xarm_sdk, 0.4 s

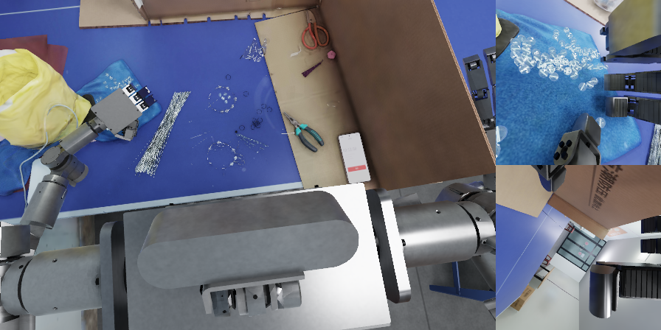R 263 -500 345, 94 0 -34, -34 1 -94, 124, tips -60 -28 152, -103 -170 146, -78 -190 142, -5 -90 64. L 452 315 15, 26 12 -96, 82 -55 15, 21, tips -57 92 118, -57 116 114, -33 139 123, -11 105 32. Camera 65 -2 910, 17 -2 -99, -12 -99 0
right.set_servo_cartesian([263.2, -499.8, 345.0, -109.9, 0.6, -90.0])
right.set_gripper_position(850)
right.move_thumb(-60.3, -28.3, 151.9)
right.move_index(-103.0, -169.7, 145.8)
right.move_middle(-78.5, -190.0, 142.2)
right.move_ring(-5.5, -89.9, 63.8)
left.set_servo_cartesian([452.1, 315.4, 14.8, 171.0, -14.1, 58.1])
left.set_gripper_position(136)
left.move_thumb(-56.9, 92.3, 118.4)
left.move_index(-57.2, 116.1, 114.2)
left.move_middle(-33.3, 139.5, 122.5)
left.move_ring(-11.3, 105.1, 32.2)

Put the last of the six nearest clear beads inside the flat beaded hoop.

right.set_servo_cartesian([263.3, -499.9, 344.7, -110.0, 0.6, -90.0])
right.move_index(-102.8, -169.5, 145.9)
right.move_middle(-78.6, -190.3, 142.1)
left.set_servo_cartesian([451.6, 312.3, 14.7, 170.6, -14.4, 58.4])
left.set_gripper_position(113)
left.move_thumb(-57.0, 94.5, 115.6)
left.move_index(-56.1, 113.0, 111.9)
left.move_middle(-32.0, 135.9, 120.9)
left.move_ring(-11.3, 105.1, 32.3)
